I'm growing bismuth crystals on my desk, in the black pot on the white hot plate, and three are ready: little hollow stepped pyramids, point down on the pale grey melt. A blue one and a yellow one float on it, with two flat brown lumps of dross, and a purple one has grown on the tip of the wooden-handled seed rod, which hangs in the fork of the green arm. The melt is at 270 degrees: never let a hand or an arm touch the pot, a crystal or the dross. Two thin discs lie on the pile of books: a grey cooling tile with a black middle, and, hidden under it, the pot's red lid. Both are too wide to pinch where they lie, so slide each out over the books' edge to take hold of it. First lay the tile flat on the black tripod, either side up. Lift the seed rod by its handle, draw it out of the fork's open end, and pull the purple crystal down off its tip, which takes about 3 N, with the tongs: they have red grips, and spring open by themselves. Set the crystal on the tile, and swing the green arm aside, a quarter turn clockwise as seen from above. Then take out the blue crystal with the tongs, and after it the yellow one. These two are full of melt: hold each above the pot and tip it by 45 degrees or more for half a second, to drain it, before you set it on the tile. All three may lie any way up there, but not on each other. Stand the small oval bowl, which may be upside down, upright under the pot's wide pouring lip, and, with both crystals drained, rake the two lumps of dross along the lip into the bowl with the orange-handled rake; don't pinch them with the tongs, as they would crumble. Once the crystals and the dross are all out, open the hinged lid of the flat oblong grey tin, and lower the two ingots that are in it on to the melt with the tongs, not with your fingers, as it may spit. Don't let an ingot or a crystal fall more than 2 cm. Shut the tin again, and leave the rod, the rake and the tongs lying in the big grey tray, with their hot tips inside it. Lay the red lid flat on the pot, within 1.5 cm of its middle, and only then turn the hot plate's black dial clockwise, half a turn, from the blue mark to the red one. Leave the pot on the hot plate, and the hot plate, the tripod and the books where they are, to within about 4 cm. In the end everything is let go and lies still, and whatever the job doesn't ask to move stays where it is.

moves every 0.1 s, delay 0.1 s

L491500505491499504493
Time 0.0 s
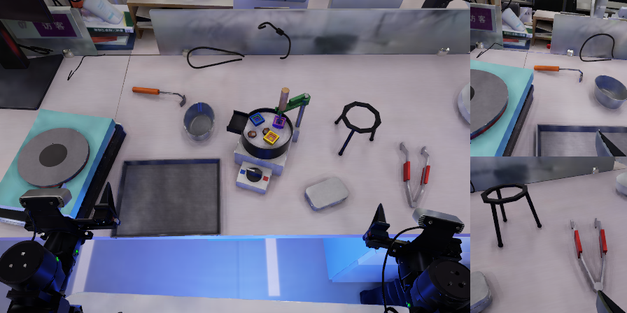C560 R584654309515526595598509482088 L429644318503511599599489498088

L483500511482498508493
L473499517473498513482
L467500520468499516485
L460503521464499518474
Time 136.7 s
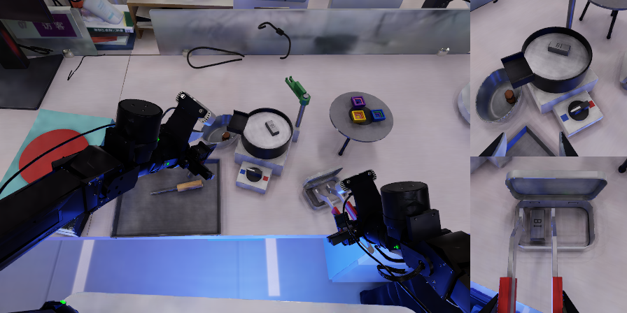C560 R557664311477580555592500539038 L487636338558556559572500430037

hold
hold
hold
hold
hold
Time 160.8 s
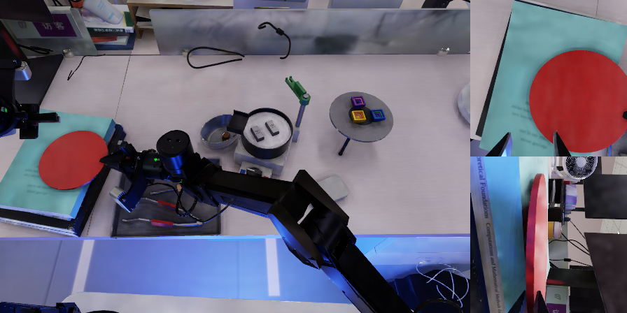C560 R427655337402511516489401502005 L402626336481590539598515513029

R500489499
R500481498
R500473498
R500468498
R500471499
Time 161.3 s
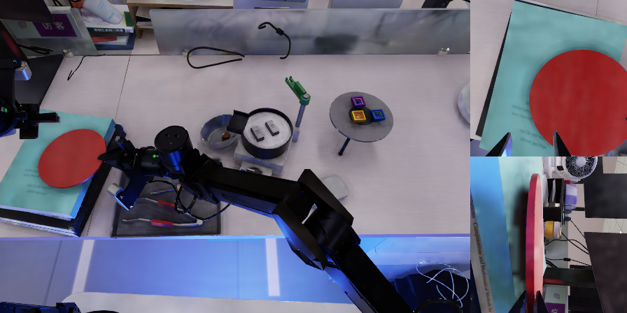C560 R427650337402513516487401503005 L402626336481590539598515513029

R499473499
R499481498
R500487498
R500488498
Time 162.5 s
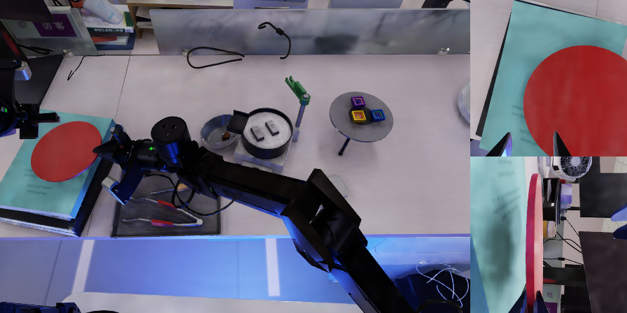C560 R427644337402512516488401503005 L402626336481590539598515513029

R500498500
R500498500
R500497500
R500498500
R500498500
R500498500
R500498500
R500498500
R500498500
R500498500
hold
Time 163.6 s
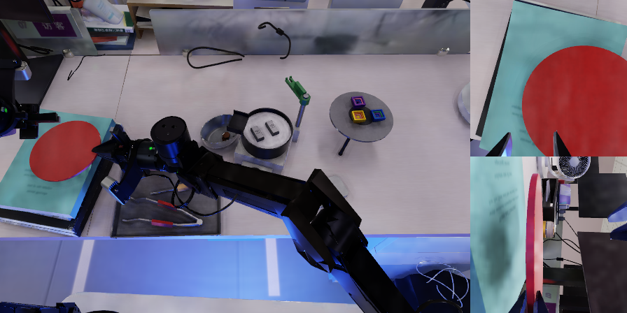C560 R428644337402512517489401503005 L402626336481590539598515513029

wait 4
R511500500500503500496
R522500499500506500496 L500500501
R538499500501512501496
R549499501501516501496
R558498502501519501496
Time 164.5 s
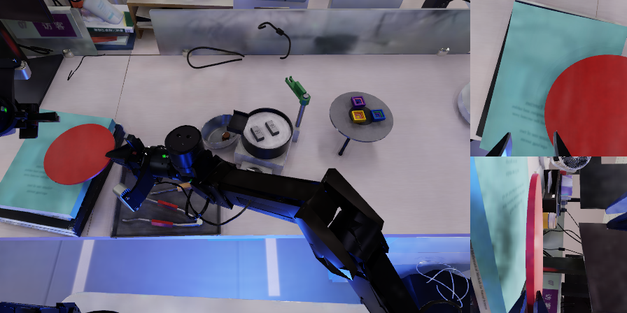C560 R443644334406513530488401505005 L402626336481590539598515513029

R561498503500520501496
R561499502500520502496 L510504499501497496500
R561500501500520501496 L521508498501493493500
R562501501500520501496 L539513496503487487500
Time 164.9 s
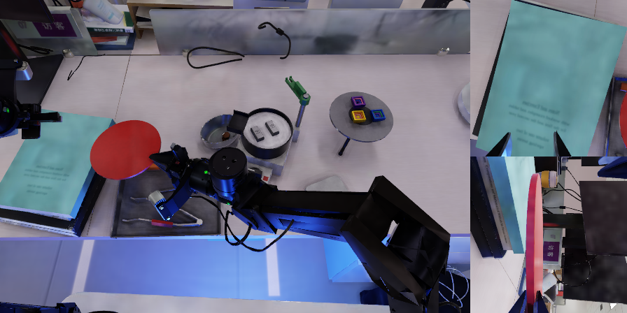C560 R463644332414512550490401507005 L406627335483590539598512516029

R563500501501520501496 L550515496504482483500
R563501501500520501496 L559517496505477480500
R563501501500521501496 L564519496505474478500
R563502500500521500496 L566519495505473477500
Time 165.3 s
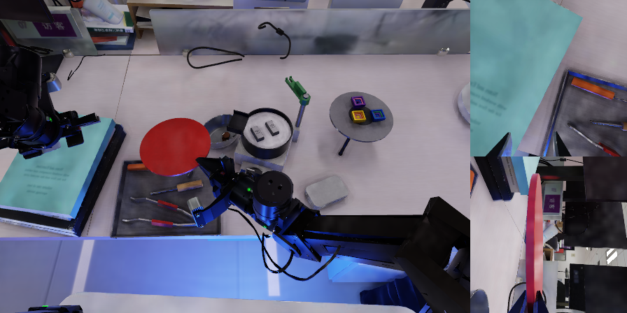C560 R490643330431511572493401509005 L431635332495592539590487542029

R563503500500520500496 L565518496505473476500
R564503500499520500496 L565518496505472476500
R564504500499520500496 L565518497505472477500
R557506505499518500496 L564518497505472477500
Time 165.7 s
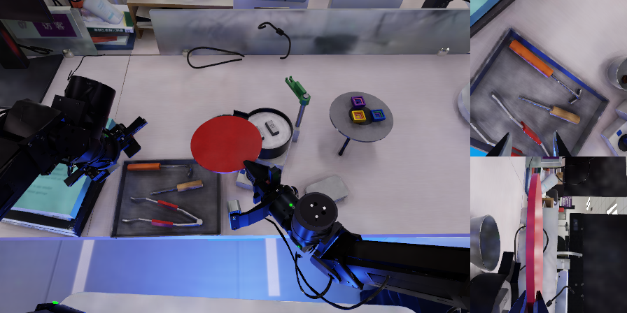C560 R514642329451510587496401510005 L456642329508590544566462565029

R550510509499516499496 L563517498505471477500
R531513519499511499496 L555515499504474480500
R515515527499506499496 L547513500503477482500
R504514526 L531509501503483488500
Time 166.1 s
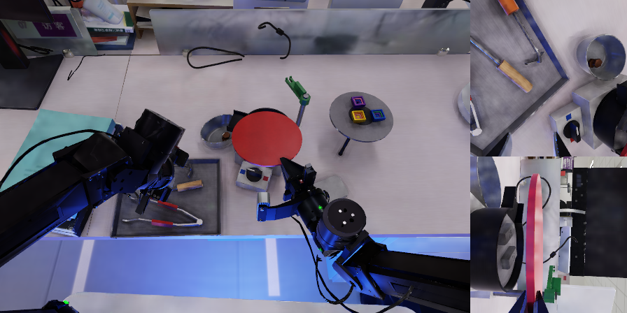C560 R525646336464512592497401511005 L476648327515585550535448578029

R499511521 L521506501502488491500
R497506511 L508503502502493496500
R498505504 L502502502501497499500
R499504501 L499502502
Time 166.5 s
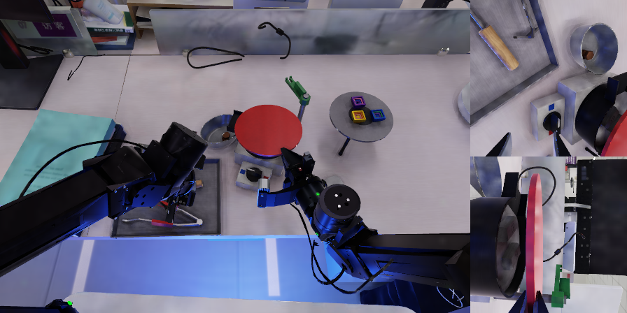C560 R525647340463511592497401511005 L480648327516584552526445580029

R500504501 L499502501
R500504501
R500505501
R500505501
R500504501
R500505501
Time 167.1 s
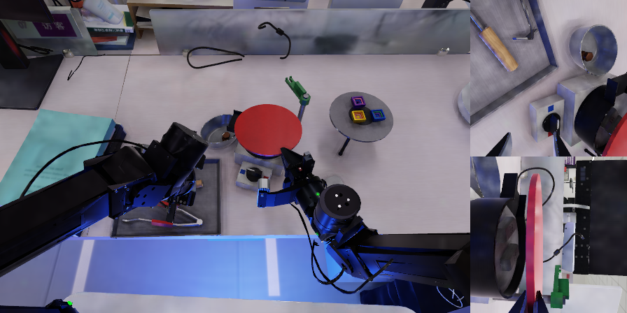C560 R525647340463511592497401511005 L480648327516584553526445579029

R500505501
R500505501
R500505501
R500505501
R500505501
R500503501
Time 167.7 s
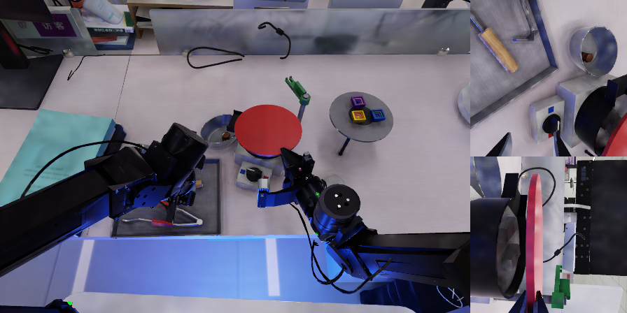C560 R525648340463512592497401511005 L480649327516584553526445579029

hold
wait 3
R501505505
R502508511
R502509512
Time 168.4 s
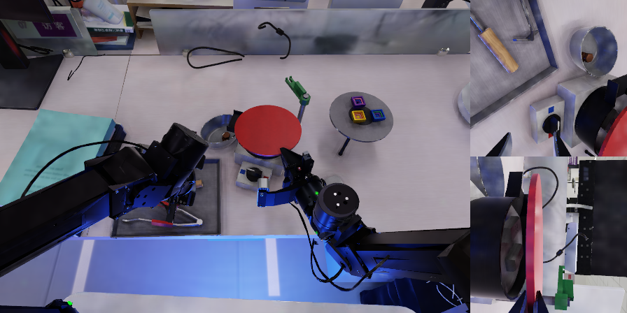C560 R526650342463513592496401512005 L480649327516584553526445579029

R501507511
R500506507
R500505503
R500504500501500500521
